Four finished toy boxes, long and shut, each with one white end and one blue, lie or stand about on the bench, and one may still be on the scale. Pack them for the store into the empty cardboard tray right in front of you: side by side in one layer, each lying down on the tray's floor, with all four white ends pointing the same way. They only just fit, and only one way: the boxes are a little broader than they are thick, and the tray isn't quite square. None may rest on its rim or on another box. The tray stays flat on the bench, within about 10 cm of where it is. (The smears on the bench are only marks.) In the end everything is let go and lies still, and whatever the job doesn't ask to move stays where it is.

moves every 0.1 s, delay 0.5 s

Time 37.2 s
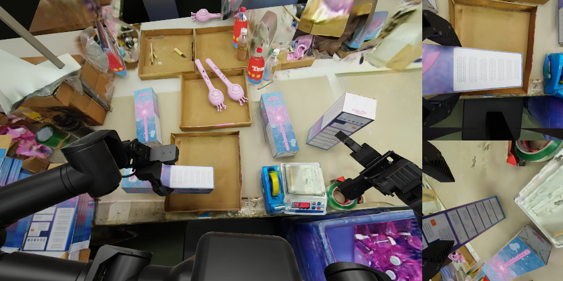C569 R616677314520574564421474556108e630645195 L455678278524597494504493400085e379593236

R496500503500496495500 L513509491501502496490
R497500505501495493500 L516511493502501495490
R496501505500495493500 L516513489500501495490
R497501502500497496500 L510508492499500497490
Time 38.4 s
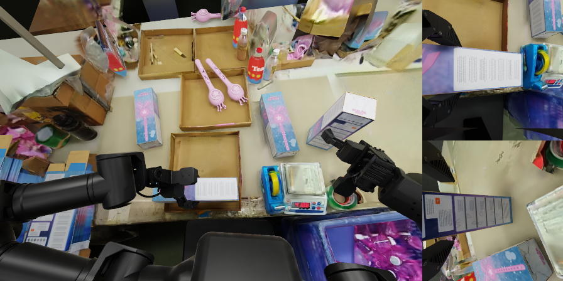C569 R612675320527566570409495540108e634637202 L475691271541591500500500400085e379600240

R500503501500499498500 L503505497
R500503499 L502503497
R500502499 L502501498e498505498
L501500498e498504497
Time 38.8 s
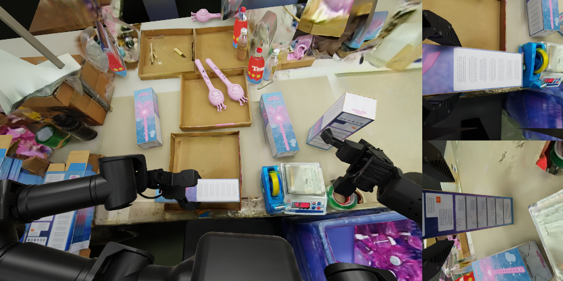C569 R612675321528565570408498538108e635637202 L476693270543590500500500400085e378602240

L501499498
L501499499
hold
hold
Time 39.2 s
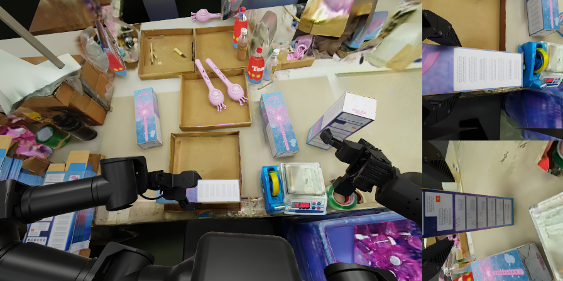C569 R612676321528565571407499538108e635636202 L477695270544590501500501400085e378603240

hold
R501507507 L501503499499500501490
R502513515499499500500 L500507499498500504490
R506516520 L500514500498499504490
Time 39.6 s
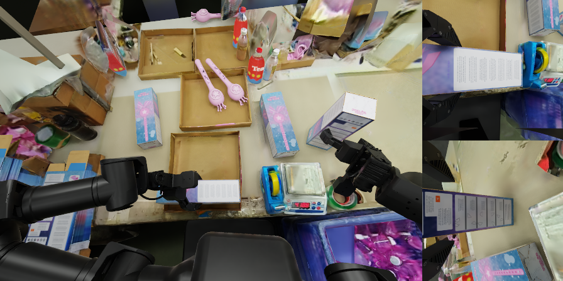C569 R612676321528565571407499537108e635636203 L477695269544590500500500400085e378604240

R509517522 L500517501500500503490
R508516518 L503512499
R507514515 L505505499
R506510513 L507502501
R506508510 L507502501500499499490
R503504506 L503504501500500498490
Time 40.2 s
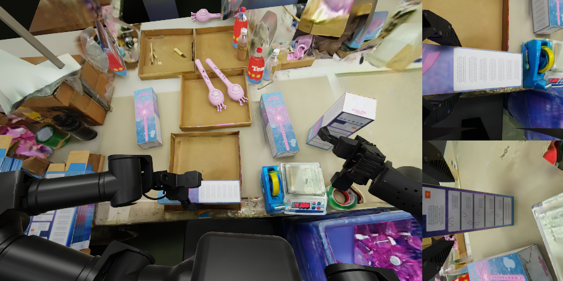C569 R613683328527566570407499536108e637630208 L477699269540592499501499400085e381601246

R502501502 L500507500
L498509500499499498490
R501498501 L498509499499499497490
R501498501 L498510496
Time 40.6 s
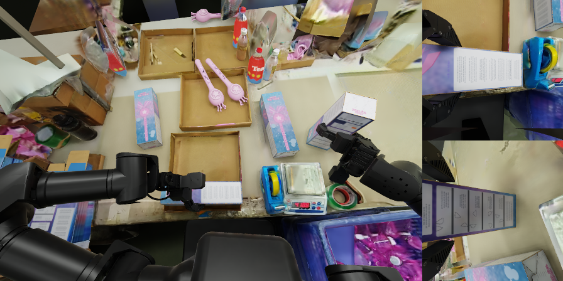C569 R615688334527566570407499536108e638622214 L480701269540592499501499400085e383600249

R501497502 L498512492499499499490
R501497502 L498512490500498499490
R500498501 L498511489
L499508491499500499490
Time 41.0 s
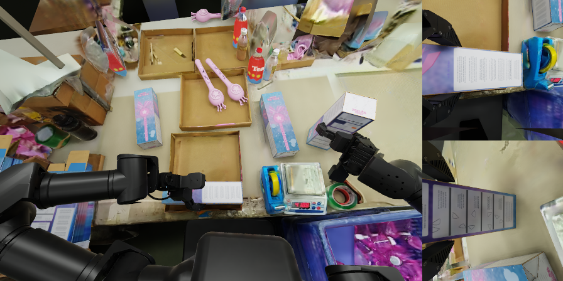C569 R616689333527566570407500536108e638618216 L480703269543590499500499400085e382603249

L499506494
L499506494499499499490
L499506494
L499506494
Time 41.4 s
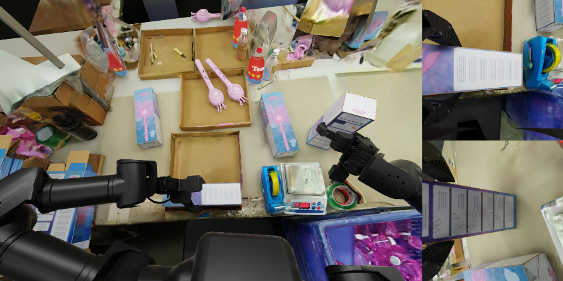C569 R616688334527566570407500536108e638619215 L479708266545590500502499400085e380606247

L500504495
L500504496
L500505497
L500507498
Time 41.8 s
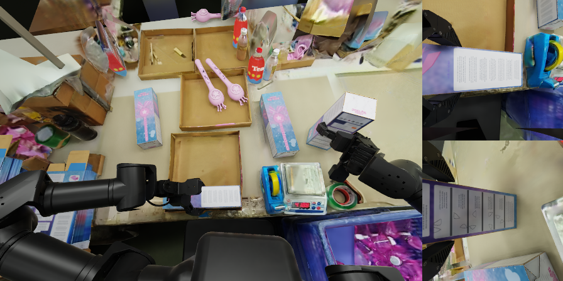C569 R616688334527566570407500537108e638619215 L478710265546589500503499400085e379608245

L499505498
L499503498
L499502498
L499502498
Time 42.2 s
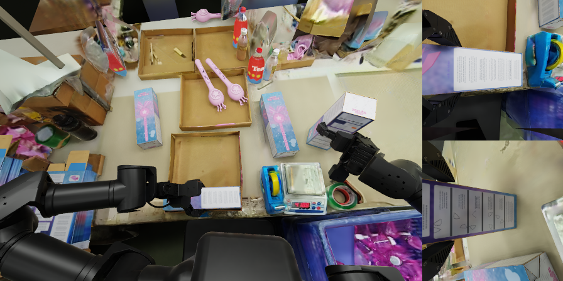C569 R616688334528566570407500537108e638619215 L479711264546589500503499400085e379609245

L498502498
L498502498
L499501499
hold
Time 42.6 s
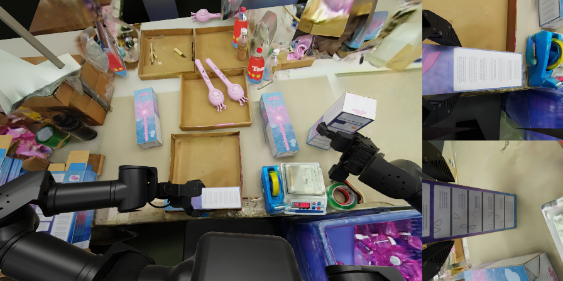C569 R616688334527566570407500537108e638619215 L479712264546589500503499400085e380610246

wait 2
R500500500500500500460 L500501499500500499514
R500500500500500500460 L500501499500500499508
R500500500500500500461 L499500500500499500505
R501501500500500500467 L500499502
R501501500500500500468 L501499502
R500501500500500500468
hold
R500494500 L500496501
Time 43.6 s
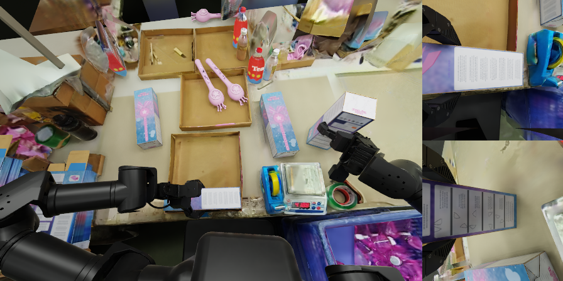C569 R616688334527566570407500537097e638619215 L478713263546589499503498400093e379610245

R500486500 L500493501
R499473501501499502490 L500491500
R498461504502499504490 L500488500
R494456505504499508490 L500488500
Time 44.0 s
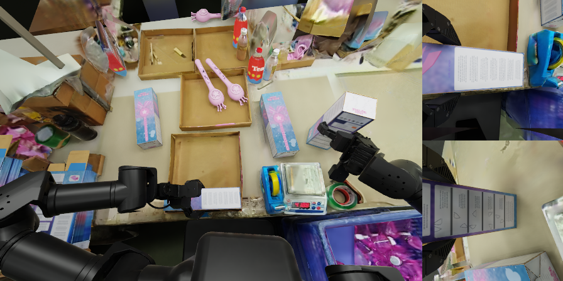C569 R616687334528565570407500537097e638620215 L478713263546589500503498400093e379610245

R490457503504497509490 L500489501
R492468502503498507490 L500492501
R486472501503498508490 L500491501500500500515
R477474497503496511490 L500488500500500500515
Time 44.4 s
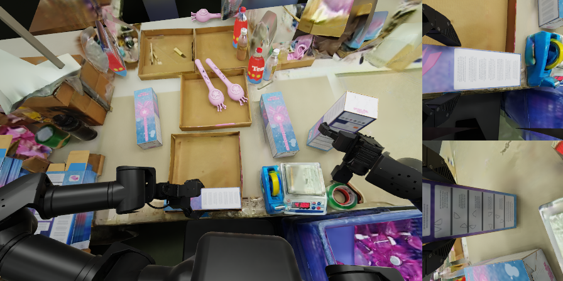C569 R614681332524568569406497535097e638624213 L478709263546589500503498400093e378609243

R471475496504495512490 L501486502500499499512
R470478496504496512490 L502486503500499499506
R468483494503496512490 L504487507500498498500
R467485494503495512490 L505487510500498498500
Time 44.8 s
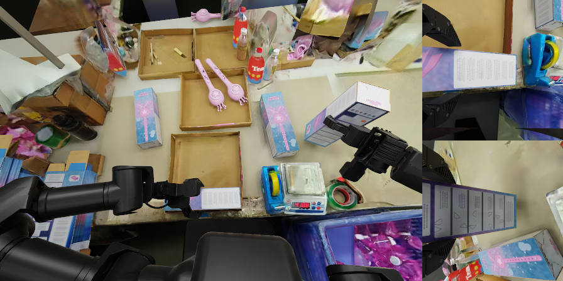C569 R609670332512569571406485531097e637628210 L478705263546589500503498400094e377609241

R467486494503496512490 L506489513500497498500
R468488493503496512490 L507491515501497498500
R466491492503496512490 L507493515500497498500
R467493491503496511490 L507494513500498498500
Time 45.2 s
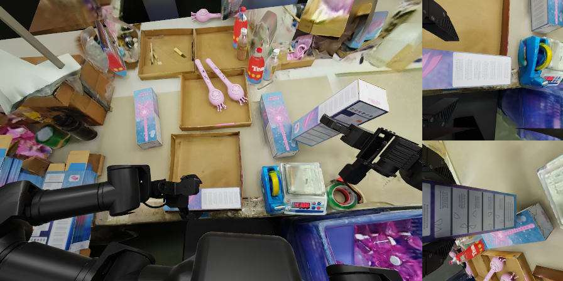C569 R598664330497568573408469525097e636632209 L479701264548588500504498400108e377608239

R465497490502496511490 L506494514500498498500
R465500489501496511490 L507493513499497498500
R465502489501495510490 L507493514500497498500
R466504489501495510490 L506493514500498498500
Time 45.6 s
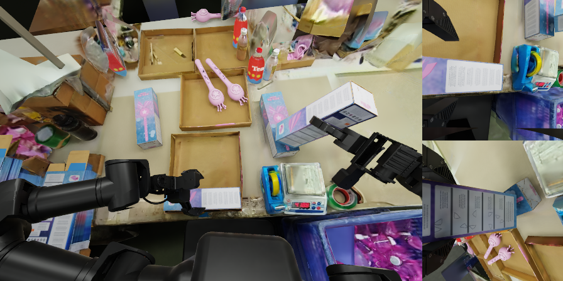C569 R583660326479563575415451518097e634639206 L483696269551586502508497400108e378606241

R467506488500496509490 L506492513499498498500
R467507488500496509490 L507492513500498498500
R467507488500496508490 L507492512500498498500
R468509487499496508490 L506491512500498498500
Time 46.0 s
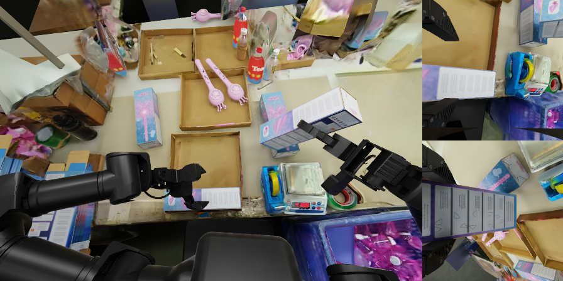C569 R569660322466558574422438512097e632645204 L486692275554584504512497401108e380603244

R467509487500496508490 L506491513500498498500
R467510487500496508490 L506491513500498498500
R467511487499496508490 L506490513500498498500
R468511487499496508490 L507489513500498498500
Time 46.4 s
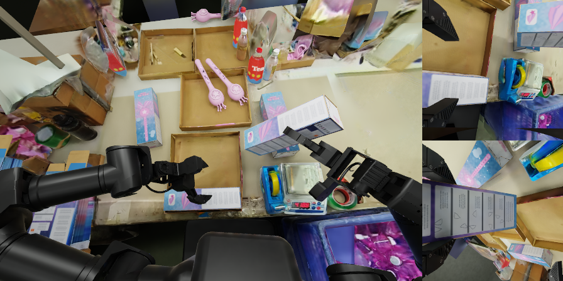C569 R558663318456553572429430508097e629650202 L488689279556583505514496401108e381602246

R468511487500496508490 L508487514500497498500
R468511487500496508490 L508487515500497498500
R468512486499496508490 L507486516500498498500
R469511487499496508490 L507486516500498498500
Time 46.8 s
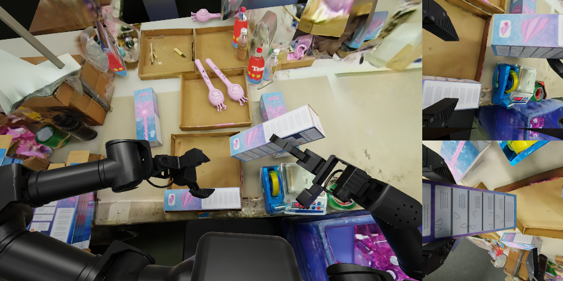C569 R544669312446548569437422505097e624657199 L491685285559580507517496402108e383600248

R469512487500496508490 L507486515501498498500
R471513488500497507490 L507487514501498498500
R481507491499498505490 L504492509
R483505492499497505490 L504494507500499499500
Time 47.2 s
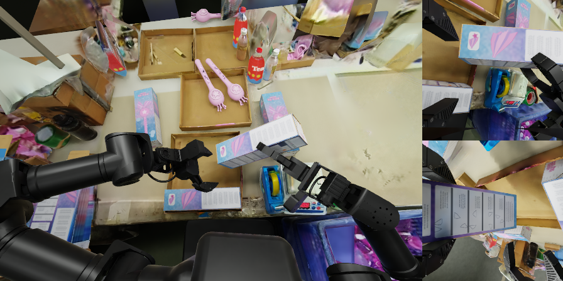C569 R531675307437543565445416502097e620662197 L495679290561579508520495402108e384597250

R482505493500497506490 L505494507500499498500
R482506493500497505490 L505495508
R488503495500498504490 L503498505
R490501496501498505490 L504500503499499499500
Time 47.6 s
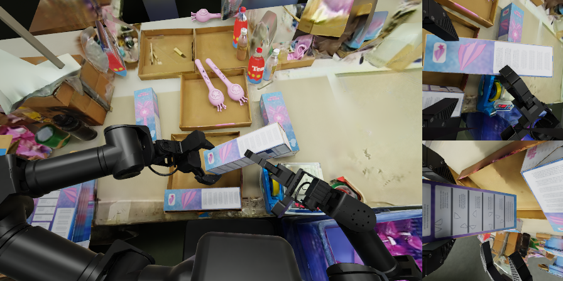C569 R521680303431538562453412501097e615667195 L497675295563577510522495403108e386595251

R490500497501498505490 L504501503
R491502496500498504490 L504502502500499499500
R492500497500498504490 L503501502
R493499498500499504490 L503502501
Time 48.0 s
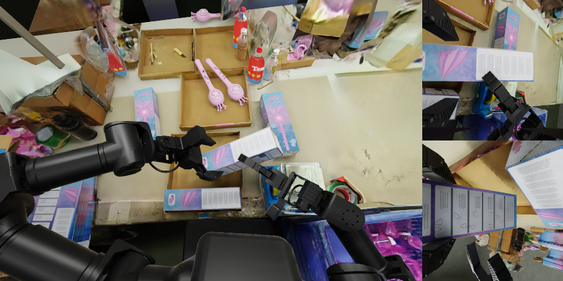C569 R516683301427534560458409500097e612670194 L499672298564576511523495403108e387595252

R494499498500499504490 L503502501499499500500
R494499497501498504490 L503502502
R494499497501498503490 L503501502
R495498499 L502501502
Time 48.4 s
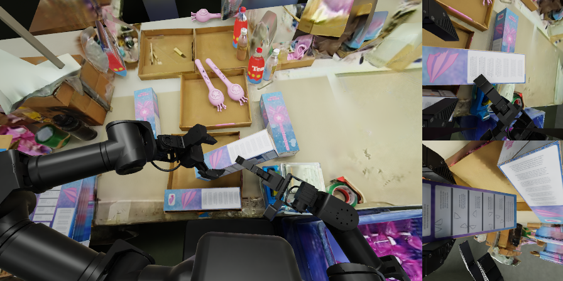C569 R512685300424530558463407499097e610671194 L500673299565575512524495403108e388595254

R497496500
R498495500
R498496500
R498496500
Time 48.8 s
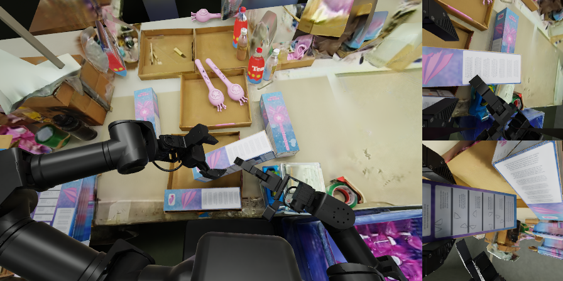C569 R511686299422527557467406499097e609672194 L501673299565575512525494403108e389595254

R498495500
R499496500
R499497499
R499498499
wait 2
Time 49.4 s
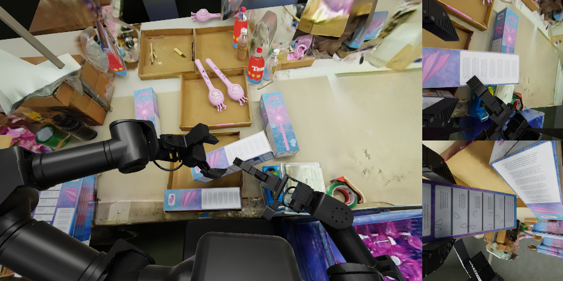C569 R510686299422526557467406498097e609672194 L502673299565575512525494403108e389594255

hold
L504506502501500498500
L508513503
L509517502
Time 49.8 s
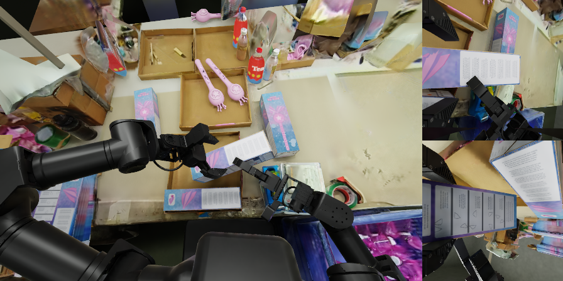C569 R510685299421525556468405498097e609672194 L502673299565575512525494403108e389595256

L509516501
L508513501
L507510501
L504506501500500500460
L501502500500500500460
L500500500500500500462
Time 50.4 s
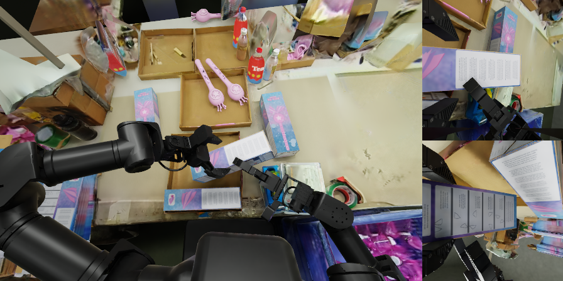C569 R510685299421525556468405498097e609672194 L506678301567573513525494403108e391596259

L499500500501500500476
L500500500500501500483
L500500500500501500483
L500500500500500500483
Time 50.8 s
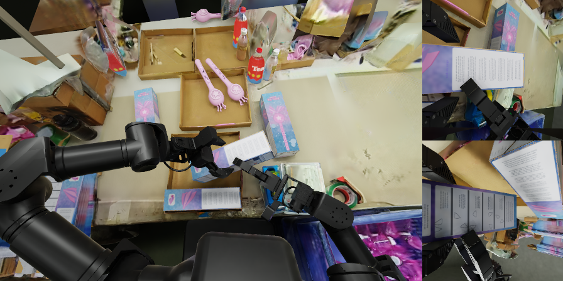C569 R510685299421525556468405498097e609672194 L508681301567573513525494403089e394597261

R500500500500500500514
R500500500500500500511
R500500500500500500509
R500501500499500500505
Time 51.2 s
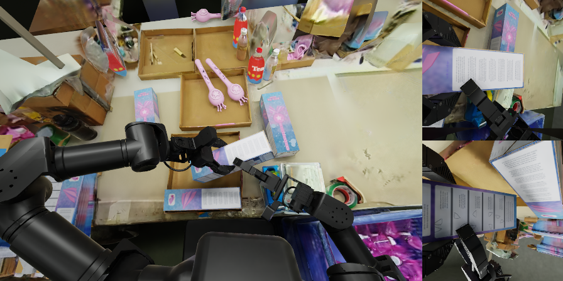C569 R510685299422525557468405498097e609672194 L508681301567573513524494403082e394597261

hold
R501502501
R501502501
R501502501
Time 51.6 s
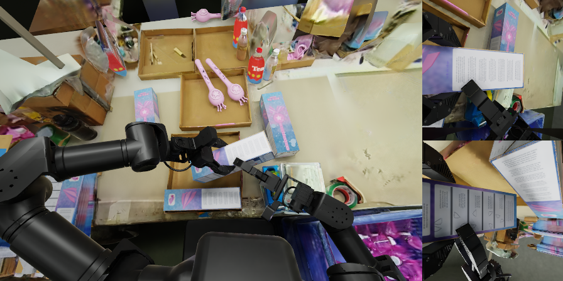C569 R510685298421525556468405498106e609672194 L508681301567573512524494403082e394597261

R507500496
R513497491
R520495485
R524494481
R529495482 L496497500
R532497485 L493495499500501501490
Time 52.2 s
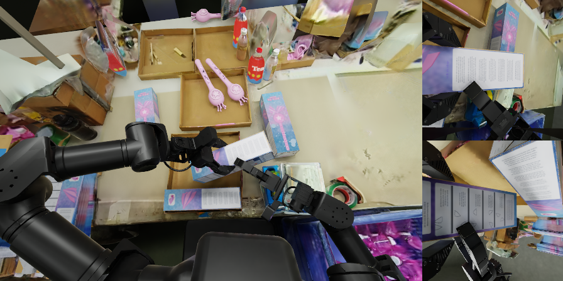C569 R510684298421525556469405498107e610671192 L508681301567573513525494403082e394597261

R535501492 L490493498501502503490
R536503496 L488493497501502504490
R538506501 L486497498501502505490
R538507503 L486502498501502505490
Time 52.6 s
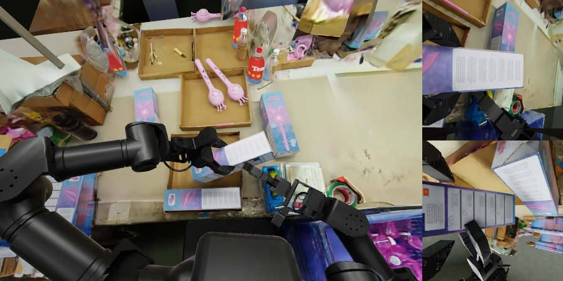C569 R519681292421524556469405498107e615664186 L507681301567574513525494403082e393597261

R538507504 L486505498500502505490
R538506504 L487506497500502505490
R538506504 L487506497501502506490
R538506505 L486505496501503506490
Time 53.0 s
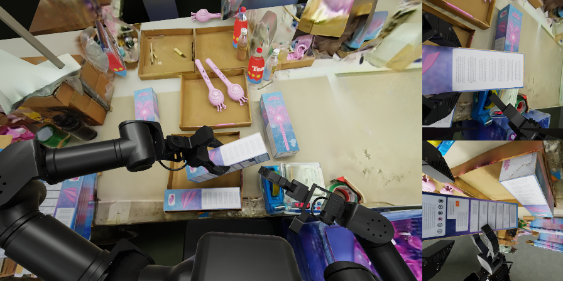C569 R533680290421524556469405497107e620656181 L501680300562577511523496403082e392595259

R538506505 L486505495500503505490
R538506504 L486504495500503505490
R538506504 L486503494500504505490
R538506505 L487502494500504505490
